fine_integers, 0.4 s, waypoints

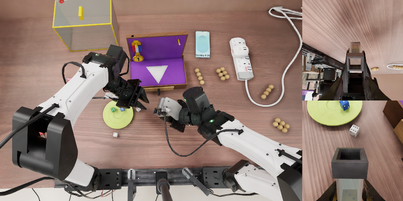R 228 -14 76, 23 66 -72, 94 -34 -1, 22. L 254 56 136, -26 -62 -74, 93 -37 -2, 23. Camera 63 33 785, 30 0 -95, -1 -100 -1
22821,-1432,7595,-21035,-14618,-8466,2192,25370,5632,13631,21591,14734,-8526,2344

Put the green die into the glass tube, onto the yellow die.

22805,-1419,7579,-21018,-14627,-8449,1128,26378,12223,9712,27601,11178,-4005,2312
